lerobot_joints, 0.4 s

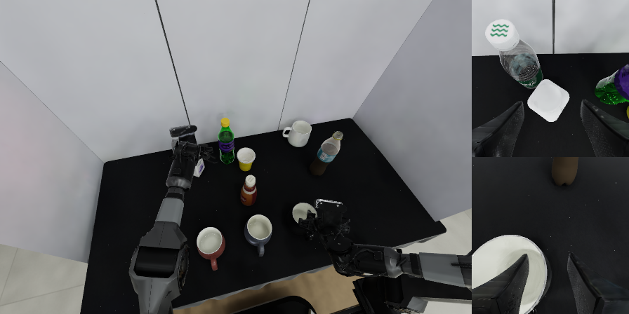R joints 61 81 -35 -56 57 116, 243 -191 82, 65 -26 -72, -37 -93 1, 46. L joints -18 120 -115 14 54 -22, 541 182 148, 58 1 -82, 1 -100 -1, 67. Camera 85 127 758, 55 -13 -82, -23 -97 0
{"right_j1.pos": 60.8, "right_j2.pos": 81.2, "right_j3.pos": -35.4, "right_j4.pos": -56.3, "right_j5.pos": 56.8, "right_j6.pos": 116.3, "right_grip.pos": 46, "left_j1.pos": -17.6, "left_j2.pos": 119.9, "left_j3.pos": -114.8, "left_j4.pos": 14.0, "left_j5.pos": 54.2, "left_j6.pos": -22.4, "left_grip.pos": 67}

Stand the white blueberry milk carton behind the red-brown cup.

{"right_j1.pos": 61.4, "right_j2.pos": 78.4, "right_j3.pos": -38.0, "right_j4.pos": -53.5, "right_j5.pos": 59.3, "right_j6.pos": 111.6, "right_grip.pos": 46, "left_j1.pos": -16.5, "left_j2.pos": 124.2, "left_j3.pos": -116.8, "left_j4.pos": 13.9, "left_j5.pos": 51.0, "left_j6.pos": -22.4, "left_grip.pos": 27}
